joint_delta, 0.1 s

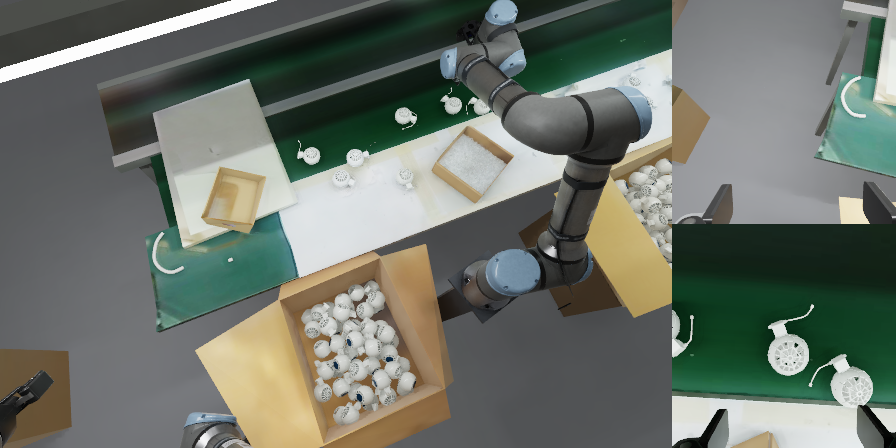R joints -113 -122 -88 -55 89 -15, 581 -868 192, 7 -6 -100, -13 -99 5, 88. L joints -44 -53 -110 -86 70 41, 372 537 544, 49 0 -87, 2 -100 1, 87. Camera 81 22 1379, 26 -18 -95, -57 -82 0

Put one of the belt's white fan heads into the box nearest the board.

R437395535535510452500
